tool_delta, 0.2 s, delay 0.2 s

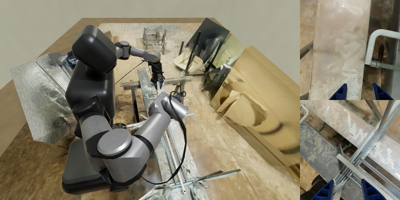R 104 617 463, 11 82 56, 76 29 -58, 31. L 77 782 845, 11 94 -33, -94 0 -33, 29. Camera 831, 0 74 67, 100 0 0

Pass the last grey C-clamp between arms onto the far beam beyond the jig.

R500500500500500500501 L525510503492499524501
